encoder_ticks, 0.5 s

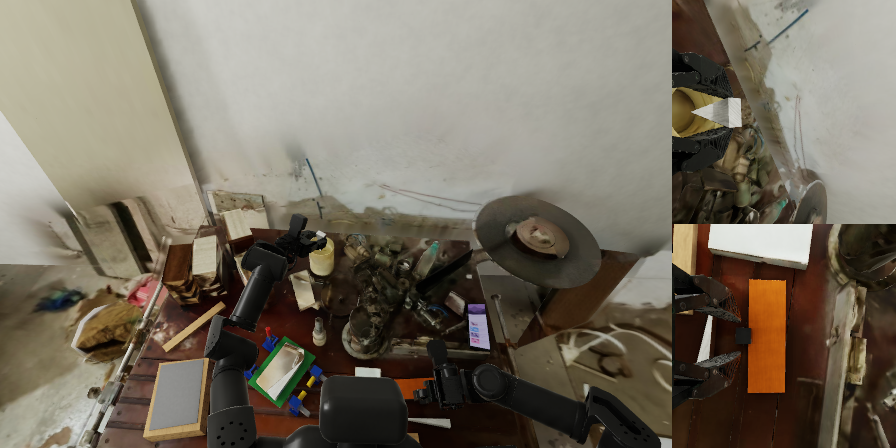R joints -89 -84 108 -144 -138 30 -66, 262 -237 73, 19 3 -98, 13 -99 0, 39. L joints -64 23 -34 -63 32 47 -19, 773 146 204, 74 -45 -50, -51 -86 0, 35. Camera -92 34 1226, 68 4 -74, 7 -100 1
1031,1093,3276,414,472,2388,1297,39,1320,2309,1661,1333,2416,2588,1829,35

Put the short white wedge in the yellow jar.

1031,1093,3276,414,472,2388,1297,40,1332,2309,1660,1330,2415,2580,1834,58
